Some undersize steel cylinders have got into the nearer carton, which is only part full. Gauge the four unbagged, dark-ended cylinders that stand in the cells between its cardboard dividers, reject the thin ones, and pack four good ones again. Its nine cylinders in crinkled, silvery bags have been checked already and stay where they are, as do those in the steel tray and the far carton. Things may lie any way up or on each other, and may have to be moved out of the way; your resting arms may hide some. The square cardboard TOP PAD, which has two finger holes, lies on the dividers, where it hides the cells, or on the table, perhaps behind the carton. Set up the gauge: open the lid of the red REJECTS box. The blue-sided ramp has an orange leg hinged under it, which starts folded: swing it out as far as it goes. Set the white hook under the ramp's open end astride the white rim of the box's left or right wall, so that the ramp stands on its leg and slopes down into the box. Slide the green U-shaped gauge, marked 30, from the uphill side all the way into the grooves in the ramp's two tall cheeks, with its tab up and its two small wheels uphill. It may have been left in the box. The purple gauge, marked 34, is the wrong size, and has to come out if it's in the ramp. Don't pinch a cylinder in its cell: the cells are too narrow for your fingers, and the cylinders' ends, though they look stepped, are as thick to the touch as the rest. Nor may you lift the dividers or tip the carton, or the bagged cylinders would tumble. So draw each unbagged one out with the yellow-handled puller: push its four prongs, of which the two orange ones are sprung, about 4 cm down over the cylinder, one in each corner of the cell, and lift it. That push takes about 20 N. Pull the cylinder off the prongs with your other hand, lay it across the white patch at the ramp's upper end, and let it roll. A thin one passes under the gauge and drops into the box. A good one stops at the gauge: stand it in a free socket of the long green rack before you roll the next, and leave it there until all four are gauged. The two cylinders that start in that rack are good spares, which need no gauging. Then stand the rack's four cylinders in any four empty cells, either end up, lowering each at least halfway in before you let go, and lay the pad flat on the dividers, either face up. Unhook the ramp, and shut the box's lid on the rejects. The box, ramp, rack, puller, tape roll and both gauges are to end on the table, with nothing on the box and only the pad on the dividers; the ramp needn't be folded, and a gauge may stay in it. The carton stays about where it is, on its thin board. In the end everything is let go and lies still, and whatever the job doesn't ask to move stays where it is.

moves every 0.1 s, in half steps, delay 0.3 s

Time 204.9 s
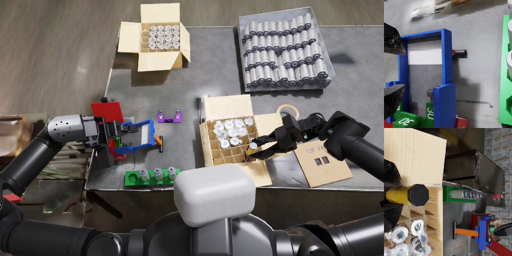C563 R543748349421561489487500599022e629674286 L429757375534585540408538496044e372682280

L496506498
L496506498
L497506497
L497506497
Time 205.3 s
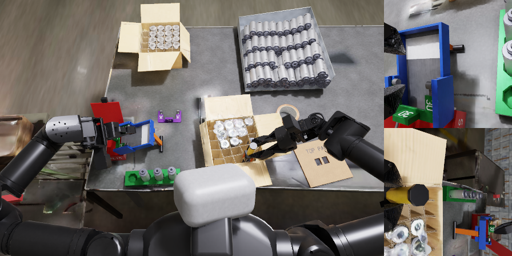C563 R543748349421561489487500599022e629674286 L427757374533586539407537496044e371681279

L497506497
L497506497
L497506497
L497506497
L497504497
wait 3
R500506500 L513496496489490499511
R501514499 L529488496479482500511
R504522496499500499490 L554474500468472497509
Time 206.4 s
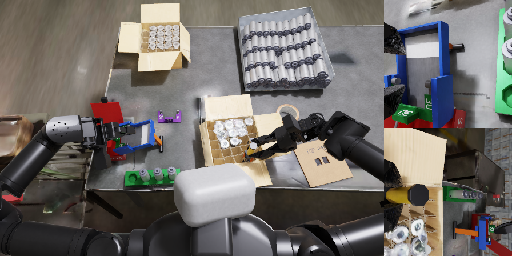C563 R543748349421561489487500599022e629674286 L427758374533586539407537496044e372681280

R503524494496500498490 L567468496458462495500
R503524494 L574466495454460493500
R506530492 L575466494454460491500
R507534493496502496490 L575464497457460485500
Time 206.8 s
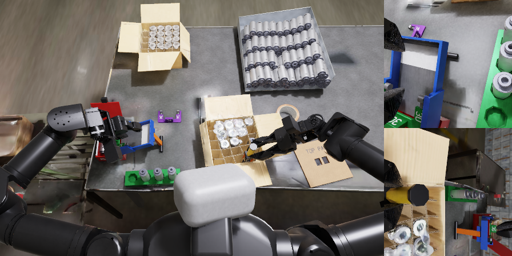C563 R543750349421560489487500599022e629675286 L434754372528593526411535472055e374680287

R509536492495502494490 L575464497458458481500
R506532492 L574464498460458480500
R506530492 L574462498460458477500
R506530492 L572462496462458473500
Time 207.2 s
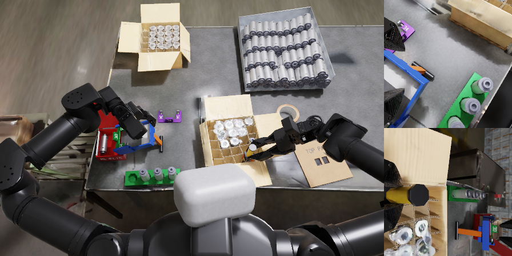C563 R543753349421560489487500599022e628675288 L450748370533594502428526435055e380678299

R506528492 L572464496465458470500
R506522492 L572466496469460466500
R506518492 L571466495471460465500
R503500497499500499490 L551476494479470473500
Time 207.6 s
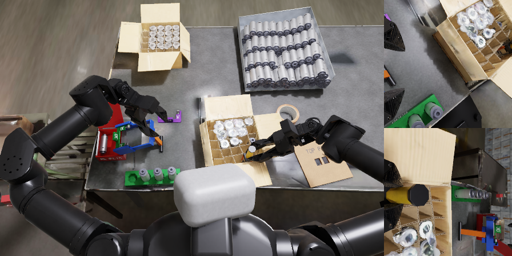C563 R543756349421560489487501599022e628676289 L465740369552584488458513410055e384677305

R500486500500498500490 L531484496487480482500
R499464501 L514492498492490491500
R494444505
R491416505
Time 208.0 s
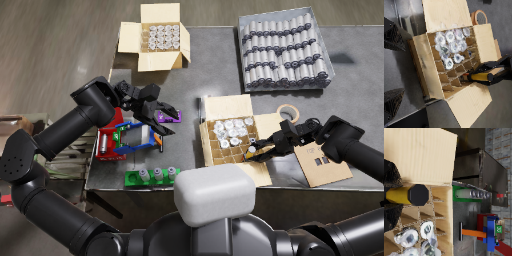C563 R544757349421561489487501599022e628676288 L478733368572569490483502401055e384679305

R494402505
R493394507506500503490
R491394505506500503490
R493398504
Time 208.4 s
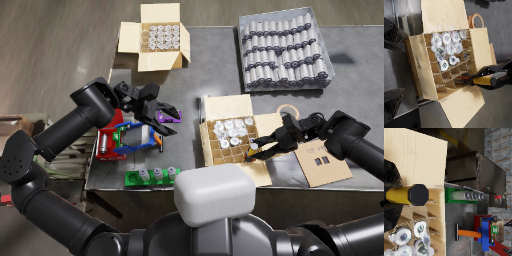C563 R544747349422561488487503599022e629674285 L479733368574567490486501401055e384679305

R494404505
R484428509504500504490
R471452513503502506490
R441474518501508510490
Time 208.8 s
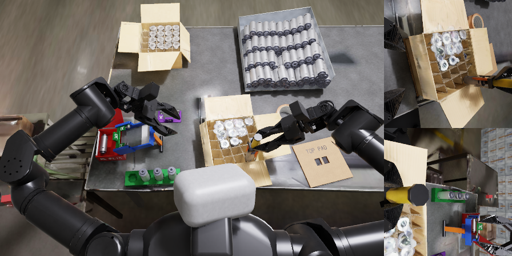C563 R544728349422561488487502599022e630671280 L479733368574567490486500401055e384679305

R415480526501512516490
R395484527499512520490
R387486530499514523490
R381484530499514523490
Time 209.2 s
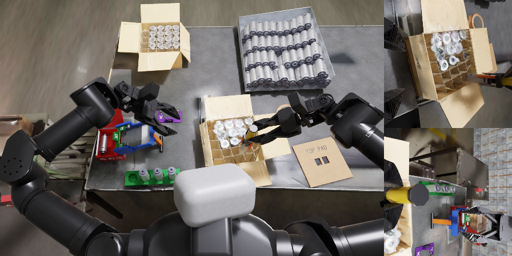C563 R535720353418556494492500600022e629668283 L479733368574567490486500401055e384679305

R383486528499514523490
R385486528502514523490
R392486527500514521490
R418488517501508516490
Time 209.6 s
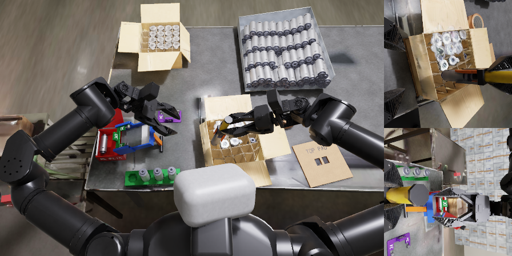C563 R512717361410543504505500600022e624666294 L479733368574567490486500401055e384679305

R444488510502504511490
R473490509501504507490
R489490502
R496488501
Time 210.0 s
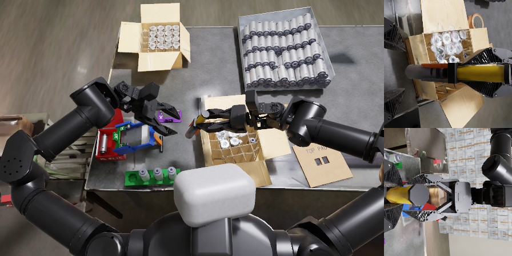C563 R494716366406532513513500599022e617666304 L479733368574567490486500401055e384679305

R496486501
R494486500
R494486500
R497488500
R497488500
R496488501
R496488501
R496486501
R497486500
R497486500
R496486501 L519518497
R494486500 L536536492499500499500
R494486500 L542544484
R496486501 L539542486497502497500
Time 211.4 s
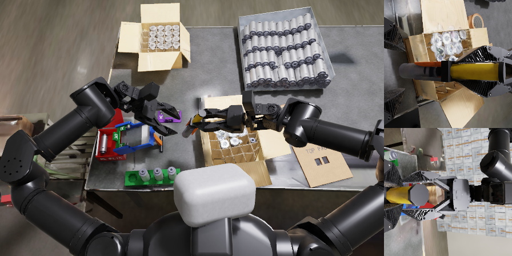C563 R492717367406531514515501599022e616667306 L480733369574567490487501401056e384680305

R496488501 L523524490497502497460
R496488501 L506510495499500499460
R497486500 L499500501500500500460
R497486500 L499500501500500500471
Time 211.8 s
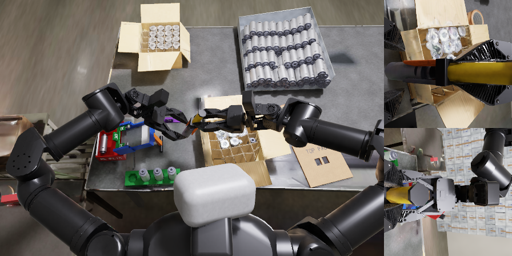C563 R492717367406531514515501599022e616667306 L487741366575565489486500401051e386682308

R496486501 L499500501500500500473
R496488501 L500500500501500501473
R496488501 L501500501501500501473
R496486501 L500498503
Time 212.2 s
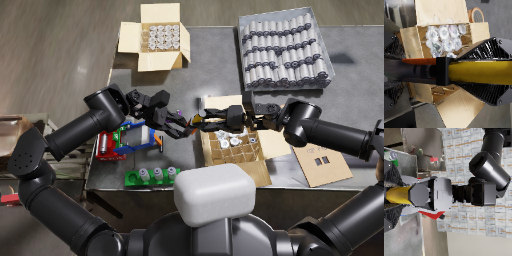C563 R492717367406531514515501599022e616667306 L487741366575565489486499401028e387683308

R496486501 L500498503
R497488500
R497488500
R496488501
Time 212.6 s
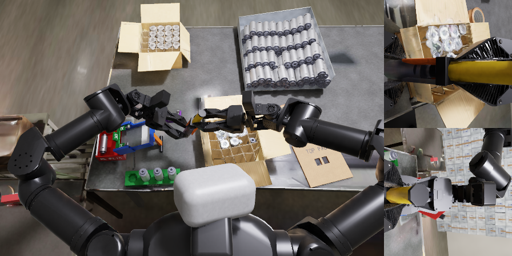C563 R492716367406531514515501599022e616667306 L487741366575565489486499401028e387682308

R496488501
R497488500
R497488500
R497488500
R497488500
R497488500
R497490500
R496490498
R496492498
R497492500
R497494500
R497494500
R497494500
R497494500
R497494500
R497494500
R497496500
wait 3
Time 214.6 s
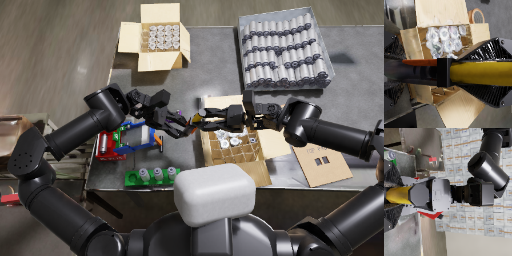C563 R492715367406530514515501599022e616667306 L487741367575566489486500401028e387682308

R503486500 L496512498
R508472500 L493522498
R514464501 L489530499
R515466502 L486532502
R518478502 L484526503
R523494498497500494490 L487514509504502499490
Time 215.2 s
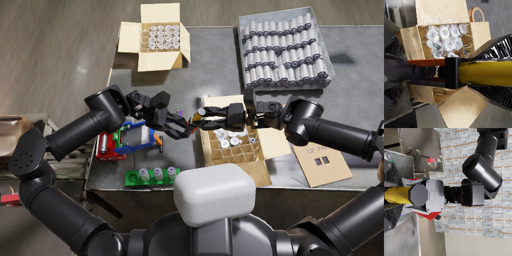C563 R492711366405529513514501599022e617665304 L487743366575565489485500401028e387683308

R541518501496496490490 L473498511512512508490
R558538504496494487490 L461484511518522516490
R589566514495494483490 L450466519529534523490
R610580514495490480490 L441460524533542527490
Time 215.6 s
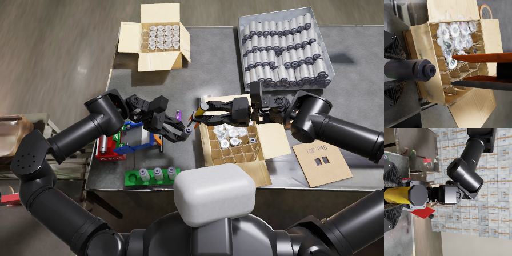C563 R495704366405529512513499599022e619664301 L483750366573567487483500401028e387685308

R621588517495490477490 L438468524537542526490
R621588514495490477490 L436480525540542523490
R621588512495490477490 L432488521540542518490
R623590513494490478490 L432490524542540516490
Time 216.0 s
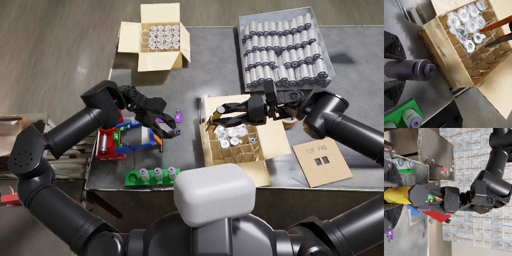C563 R512713367408538504503498600022e621665298 L472746368555582485456513411028e387681308

R620588510494490478490 L431490522542538513490
R616588508495490477490 L434490519542540511490
R589570506495494483490 L435504521542538505490
R565556503495498488490 L439516523541536501490
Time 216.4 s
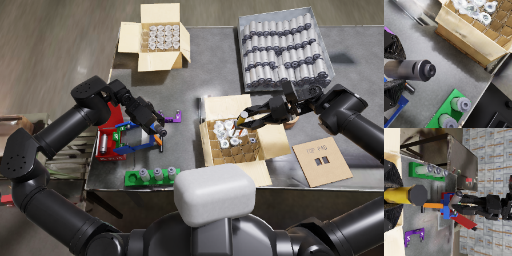C563 R535726369414551494492498600022e622668297 L458746372539592496428528437028e384679305

R536538497496500493490 L438536518540534499490
R519528497495502494490 L438546518538534498490
R510520496494502497490 L451536512527526497490
R510520496494502497490 L466520510520516498490
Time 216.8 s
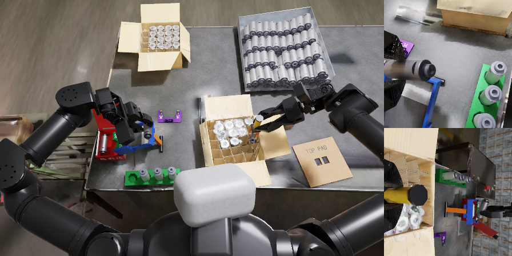C563 R549735371419558490486498599022e622670299 L445750375536592514412539472028e380680299

R510520493494502497490 L487502509511506498490
R510520493496502496490 L498494504
R509520495496502496490 L505488506
R510518496494502497490 L503490506
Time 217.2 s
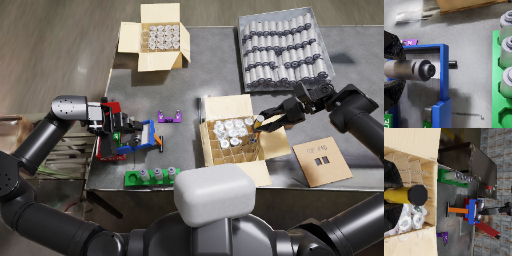C563 R550735371419558490486498599022e621671299 L436758377540589523409542495028e377682294

R510518496494502497490 L501490507
R510518496494502497490 L501490507
R509520495494502497490 L501490507
R509520495494504497490 L501490507
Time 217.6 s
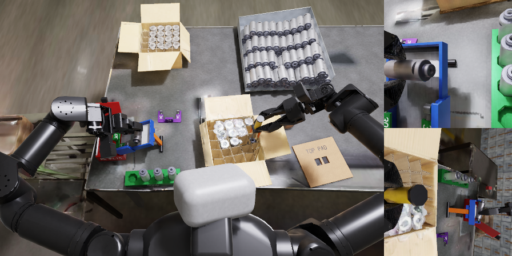C563 R550735371419558489485498599022e621671299 L436758377540589523409542495028e377682294

R509518495496504496490 L501490507
R510518493496502496490 L501492504
R512518495494502497490 L501494504
R512520495494502497490 L500494503
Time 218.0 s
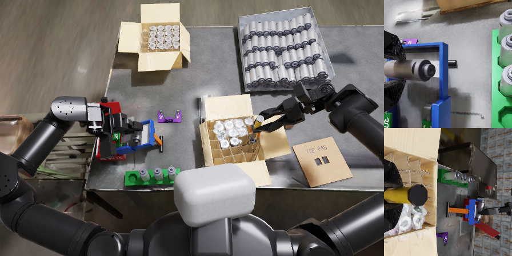C563 R549735371419558490486498599022e621671299 L436758377540588524410542495028e377682294

R510520496494502497490 L500496503
R509520495494502497490 L501496501
R509520495494502497490
R509520495494502497490
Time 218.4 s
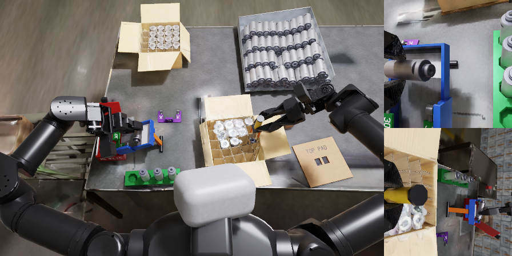C563 R550735371419558490486498599022e622670299 L436757377540588524410543495028e377682294

R509518495496502496490
R510518496496502496490
R510518496494502497490
R512518495494504497490
R509518495494502497490
R510518496496502496490
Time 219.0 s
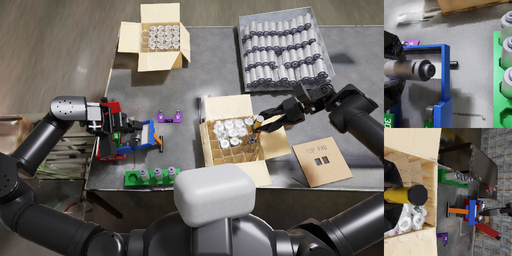C563 R550735371419558490485498599022e621670299 L437757377541588524410543495028e377682294

R510518496496502496490
R510518496494502497490
R512518495494502497490
R510520496494502497490
R509520495494502497490
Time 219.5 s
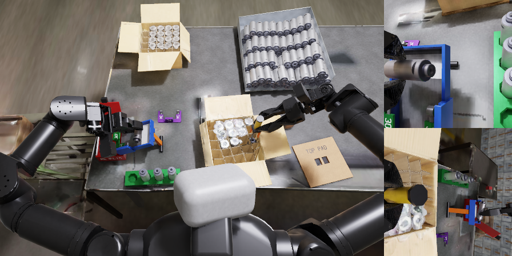C563 R549735371420558489485498599022e621670299 L437757378541588524410543495028e377682294

R509520495494504497490
R509518495496504496490
R512518495496502496490
R512518495494502497490
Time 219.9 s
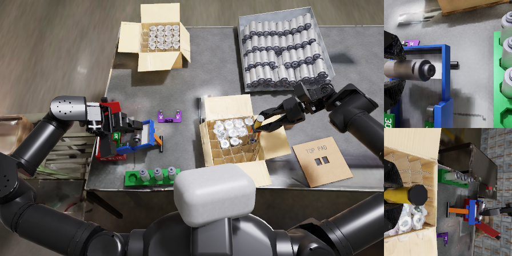C563 R550735371419558489485498599022e621670299 L437757378541588524410543495028e377682294

R512520495494502497490
R509520495494502497490
R509520495494502497490
R509520495494502497490
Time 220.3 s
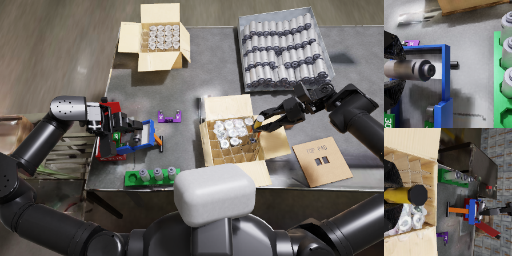C563 R550735371419558490486498599022e621670299 L437757378541588524410543495028e377682293

R512520495494502497490 L503504503503498500490
R510518493494502497490 L503510506507496499490
R509518495496502496490 L504518502
R509518495496502496490 L507522499
R510518496494504497490 L508520500501500501490
R511518498494504497490 L508518500504500502490
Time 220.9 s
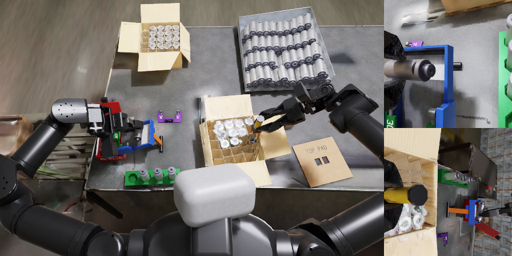C563 R550735371419558489485498599022e621671299 L437758379540587528410543495028e376682292

R510518496494502497490 L509516498510496502490
R510520496494502497490 L504516496514494501490
R509520495496502496490 L505516490514494501490
R510520493496502496490 L505516490514494501490
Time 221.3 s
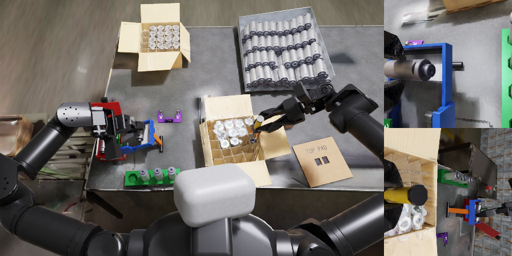C563 R550735371419558489486498599022e621670299 L438760380539586532410543495028e376683291

R512518495494502497490 L505512490506498500490
R511518498494504497490 L503510492
R510518496494504497490 L499506499
R509520495494502497490 L500504500
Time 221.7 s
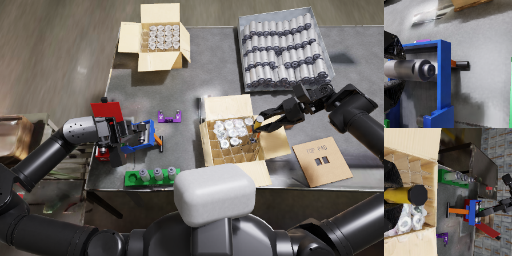C563 R549735371420558489485498599022e621670299 L439762380537582543410543496028e373684285

R510518496494502497490 L501504499
R512518495494502497490 L501504499
R510520493496502496490 L501504499
R509520495496502496490 L501504499
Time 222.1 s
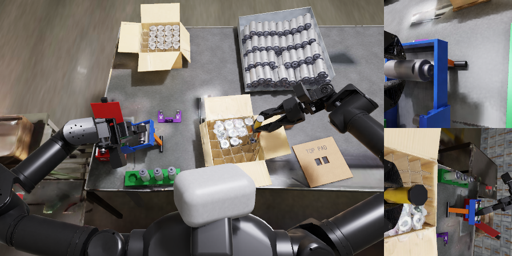C563 R550735371419558490486498599022e621670299 L439763379537583542410543495028e373685285

R510518496494502497490 L501504499
R510518496494504497490 L500504497
R510518496494504497490
R512518495494502497490
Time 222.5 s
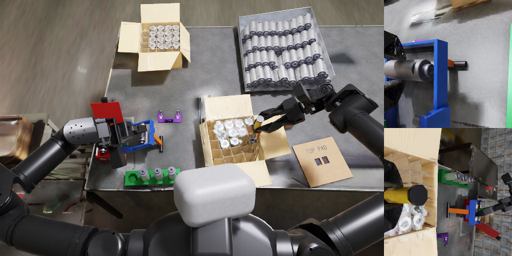C563 R550736371420558489485498599022e621670299 L439763379537583542410543496028e373685285

R512518495496502496490
R510518496496502496490
R509518495494502497490
R510518496494502497490
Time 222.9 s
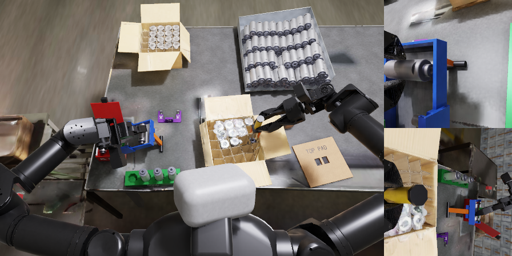C563 R550735371419558489486498599022e621670299 L439763379537583542410543496028e373685285

R510520496494502497490
R509520495494502497490
R509520495494502497490
R509518495496502496490
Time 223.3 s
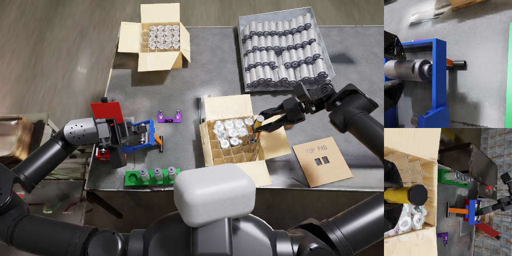C563 R550735371419558489485498599022e621670299 L439763379537583542410543496028e373685285

R510518493496502496490
R512518495494504497490
R511518498494504497490
R510518496494502497490
R510520496494502497490
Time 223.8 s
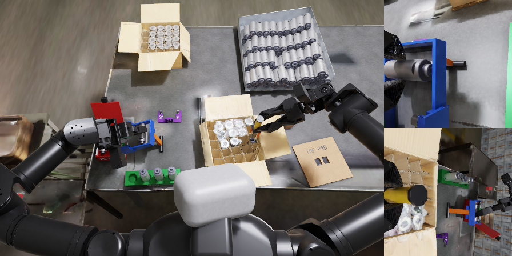C563 R549735371420558489485498599022e621670299 L439763379537583542410543496028e373685285

R509520495494502497490
R509520495496502496490
R509518495496502496490
R509518495494504497490
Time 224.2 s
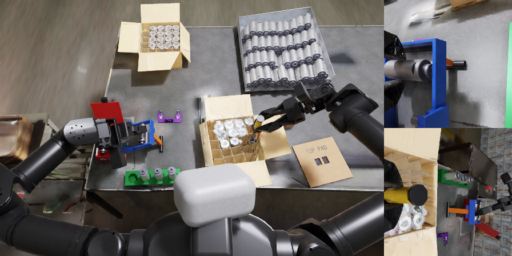C563 R550735371419558489485498599022e621670299 L439763379537583542410543496028e373685285

R510518496494504497490
R512518495494502497490
R512518495494502497490
R510518496496502496490
R510518496496502496490
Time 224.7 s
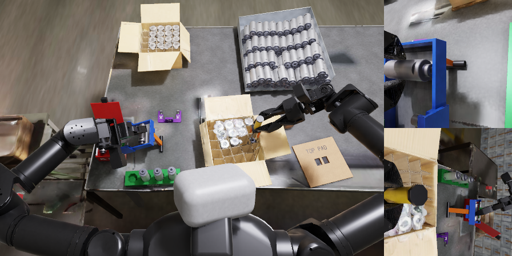C563 R549735371419558489486498599022e621670299 L439763379537583542410543496028e373685285

R510518496494502497490
R517520495491504502490 L500500500500500500514
R526522493490506507490 L500500500500500500509
R523526493491506502490 L500500500500500500507
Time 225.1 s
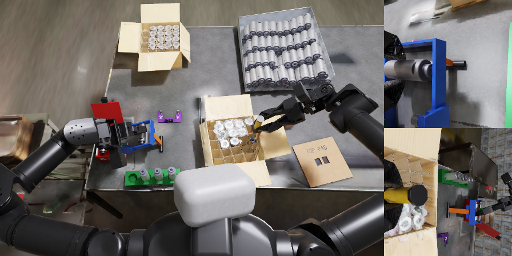C563 R550735371420558489485498599022e621671299 L439763379537583542410543496028e373685285

R516524494493504498490
R509520495
R509520495
R509518495 L493484501
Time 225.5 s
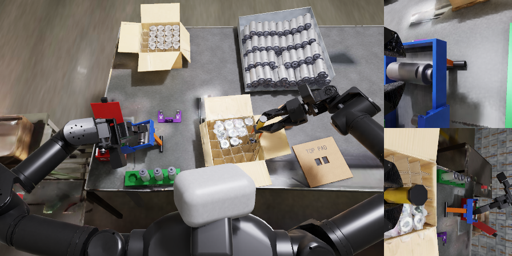C563 R552736371417555489487500599022e622672299 L439763379537583542410543496036e373685285

R509518495 L486468499
R509520495 L477460502501498501509
R509520495 L472464499501500501509
R509518495 L464486487497502506507
R509518495 L453504481495500510500
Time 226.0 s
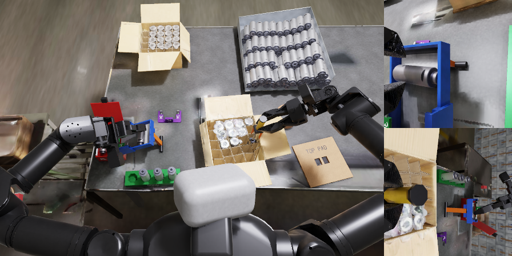C563 R552736371417555489487500599022e622672299 L437758379537583542410543496038e373684283

R509518495 L457512479495500510500
R509518495 L461514481495500507500
R509518495 L478510490
R509516495 L489506497
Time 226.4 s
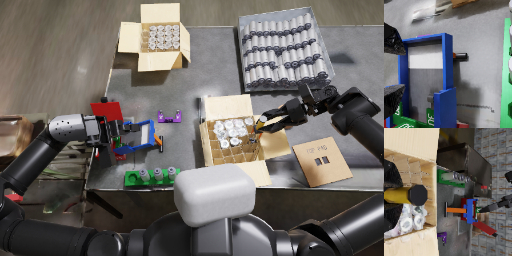C563 R552736371417555489487500599022e622672299 L431756376534585540408539496044e372683281

R506510497 L497502497
R504506499 L497502497
R504506499 L497504497
R503506497 L497504497
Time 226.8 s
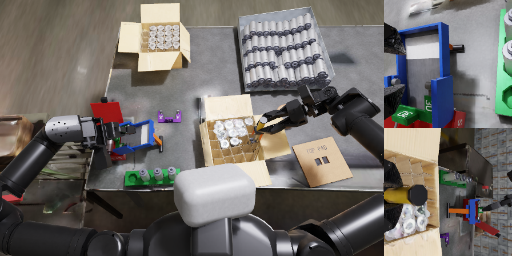C563 R552737370417555489488501599022e622672299 L427758374533586539407537495044e371682279

R503506497 L499504499
R503506497 L499504499
R501506499 L496504498
R501506499 L496504498
R501506499 L499504499
R503506497 L499504499
R503506497 L499504499
R494502500500498500490 L513496496490492501511
R486498499503498500490 L526490496479482500511
R486508499 L551476497468472497509
R492516500 L564472496456462496500
R497526500 L574468495454462493500
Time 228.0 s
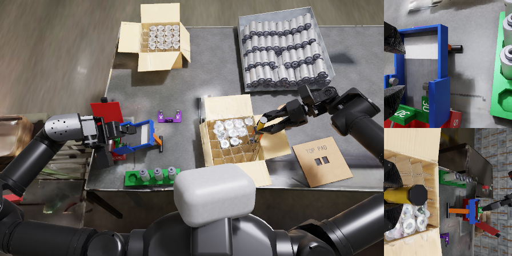C563 R552738370417555489487501599022e622673299 L429757373530588535408536489049e372682282

R499532499 L575468494454460491500
R500530500 L574468495455458486500
R500526500 L575466494457460482500
R500522500 L572466496459460478500
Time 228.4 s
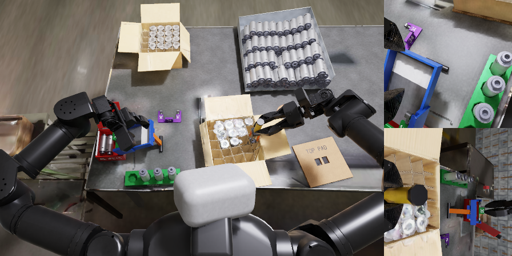C563 R550741370417555489487500599022e621674300 L442751372528595513418531452055e377681294

R500522500 L572464496460458477500
R500512500 L571466495462458473500
R500506500 L574464495466460469500
R500506500 L570468496469458466500
